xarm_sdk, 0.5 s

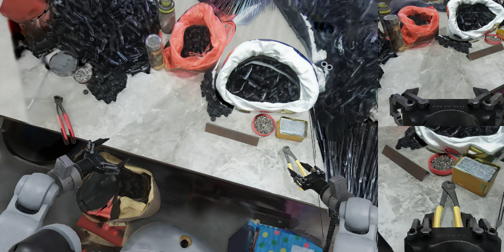R 558 -248 62, 44 55 -71, 78 -62 0, 50. L 301 330 181, 78 -23 -58, -27 -96 1, 102. Camera 160 -7 1143, 31 16 -94, 46 -89 0
right.set_servo_cartesian([557.7, -247.5, 61.9, 179.9, -44.9, 51.7])
right.set_gripper_position(417)
left.set_servo_cartesian([301.1, 330.1, 180.7, 178.8, -54.8, -14.9])
left.set_gripper_position(850)

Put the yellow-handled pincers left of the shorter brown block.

right.set_servo_cartesian([560.6, -167.7, 72.5, 180.4, -45.0, 51.0])
right.set_gripper_position(71)
